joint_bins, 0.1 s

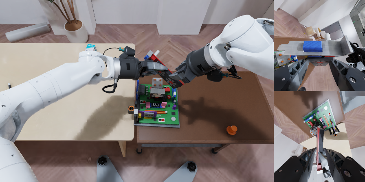R joints 47 -56 -51 -99 -74 -34 -22, 476 -50 304, 26 45 -85, -87 50 0, 29. L joints 3 -42 17 -84 -136 30 -26, 506 1 268, 22 -94 -26, -36 -32 88, 53. Camera 85 64 814, 51 3 -86, 5 -100 0

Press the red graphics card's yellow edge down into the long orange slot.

128 128 128 128 128 128 128 88 134 131 121 124 117 131 137 37
